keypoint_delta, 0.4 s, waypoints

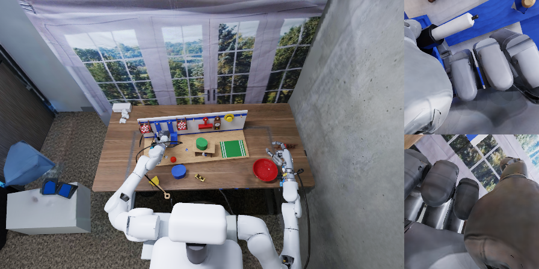R 393 1077 625, -61 34 71, -75 4 -66, 43, tips -59 -132 244, -56 -183 245, -21 -128 155, -1 -126 152, 16 -134 143. L -307 1285 829, -75 30 60, 61 -5 79, 21, tips -70 158 215, -70 188 215, -33 154 119, -11 157 116, 4 170 108. Camera 1381, 0 83 55, 100 0 0

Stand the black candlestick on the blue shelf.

R500500499503499504497500498t500499500i501502500r500500500 L500510504487501484513499516t500500500m500500500
